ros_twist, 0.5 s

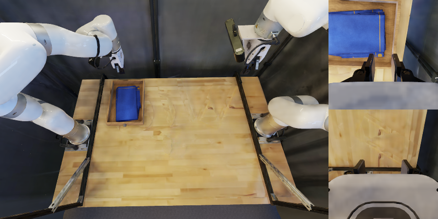R 161 -290 367, 0 0 -100, 100 0 0, 65. L 312 278 193, 0 0 -100, 100 3 0, 26. Camera -281 56 890, 43 -1 -90, -4 -100 -1

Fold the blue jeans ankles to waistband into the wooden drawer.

finished: true
